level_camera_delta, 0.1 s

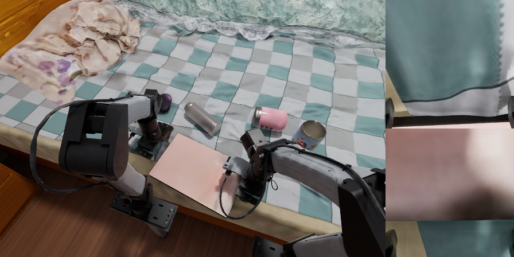R 178 685 246, -6 100 3, 48 1 88, 98. L -137 678 389, 6 100 0, 49 -3 87, 98. Camera 699, -1 82 58, 100 1 0

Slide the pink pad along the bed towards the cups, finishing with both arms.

R500504498500501499500 L498510491496499500500
